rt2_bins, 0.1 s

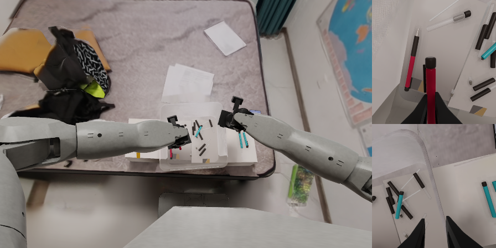R 490 -123 301, 35 4 -93, -23 -96 -13, 23. L 405 101 255, 19 5 -98, 31 -95 2, 9. Base. Head 0 68. Camera 160 58 1094, 37 1 -93, 2 -100 0

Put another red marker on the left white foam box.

0 121 142 125 129 129 128 190 134 136 137 128 126 128 255 128 128 128 128 128
